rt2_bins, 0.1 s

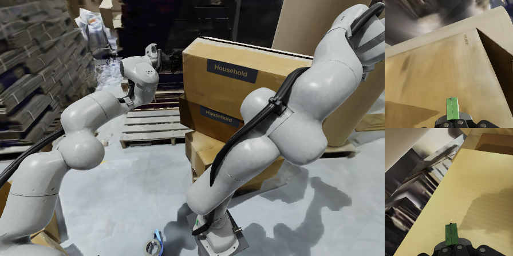R 185 -892 1035, 64 -8 -76, -47 75 -47, 1. L 599 -437 1025, 25 -96 -13, -18 -18 97, 0. Camera -319 -70 1403, 69 -31 -65, -41 -91 -1

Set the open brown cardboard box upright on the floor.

0 129 129 128 128 128 128 255 127 127 128 128 128 128 255
